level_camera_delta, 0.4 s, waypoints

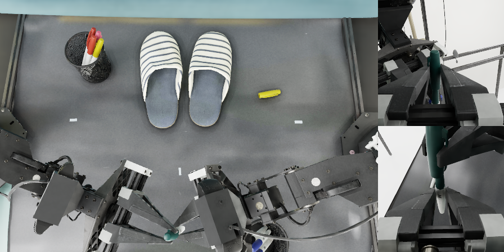R -18 561 -9, -79 56 -27, -32 0 95, 10. L -35 499 -13, 92 -11 -38, -37 8 -93, 11. Camera 784, -1 96 28, 100 1 0

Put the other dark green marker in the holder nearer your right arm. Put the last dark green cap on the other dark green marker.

R500498500500500500490 L501525502501500502489
